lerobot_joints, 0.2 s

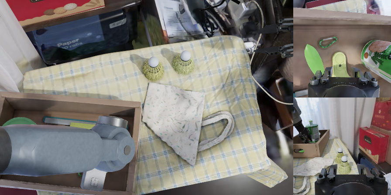R joints 4 29 -59 54 72 21 -74, 537 -298 160, 23 90 -36, 97 -26 -3, 49. L joints 130 70 -62 -114 28 -8 55, 399 198 42, 26 29 -92, 32 88 37, 48. Camera 172 68 1098, 29 -6 -96, -22 -98 0
{"right_j1.pos": 3.8, "right_j2.pos": 28.7, "right_j3.pos": -58.6, "right_j4.pos": 54.1, "right_j5.pos": 71.7, "right_j6.pos": 20.9, "right_j7.pos": -74.1, "right_grip.pos": 47, "left_j1.pos": 129.6, "left_j2.pos": 70.5, "left_j3.pos": -61.9, "left_j4.pos": -114.3, "left_j5.pos": 28.1, "left_j6.pos": -8.4, "left_j7.pos": 54.8, "left_grip.pos": 46}

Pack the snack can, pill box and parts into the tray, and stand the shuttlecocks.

{"right_j1.pos": 3.8, "right_j2.pos": 28.7, "right_j3.pos": -58.6, "right_j4.pos": 54.1, "right_j5.pos": 71.7, "right_j6.pos": 20.9, "right_j7.pos": -74.1, "right_grip.pos": 48, "left_j1.pos": 124.1, "left_j2.pos": 68.8, "left_j3.pos": -63.2, "left_j4.pos": -117.5, "left_j5.pos": 25.4, "left_j6.pos": -11.4, "left_j7.pos": 55.7, "left_grip.pos": 47}
